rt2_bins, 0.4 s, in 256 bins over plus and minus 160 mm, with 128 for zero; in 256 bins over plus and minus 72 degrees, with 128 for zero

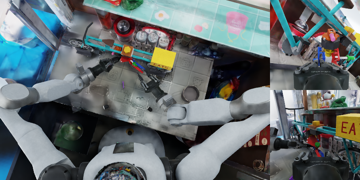R 439 -90 143, 83 51 -25, 51 -86 -5, 32. L 548 12 77, 49 -87 -11, -70 -46 54, 4. Camera 160 -41 1182, 17 -1 -98, -6 -100 0

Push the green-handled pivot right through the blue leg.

0 132 132 132 137 125 125 172 132 127 135 128 128 128 255
